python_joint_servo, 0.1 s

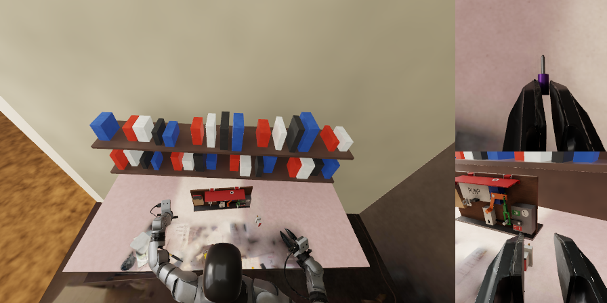R joints 47 -68 -32 -16 79 -18 42, 236 -267 183, 85 53 -4, 53 -85 -1, 23. L joints -45 62 -6 25 -64 67 15, 366 344 22, 60 16 -79, 24 -97 -1, 8. Camera -69 12 1021, 70 1 -72, 4 -100 3
right.servo_j([0.814, -1.178, -0.554, -0.273, 1.383, -0.318, 0.734])
right.gripper.move(0.023)
left.servo_j([-0.788, 1.078, -0.097, 0.443, -1.111, 1.161, 0.265])
left.gripper.move(0.008)

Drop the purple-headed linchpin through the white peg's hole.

right.gripper.move(0.024)
left.servo_j([-0.803, 1.111, -0.080, 0.377, -1.119, 1.164, 0.267])
left.gripper.move(0.000)
